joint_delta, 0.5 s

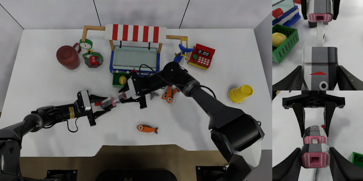R joints 26 118 -84 63 63 -112, 318 46 104, -19 81 -56, 96 26 4, 37. L joints 1 103 -36 87 -59 -25, 298 123 50, 27 -86 -43, -96 -28 -3, 46. Camera 127 2 757, 31 -1 -95, -2 -100 0

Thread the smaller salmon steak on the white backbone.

R485488500485519506494 L499502497501491496489
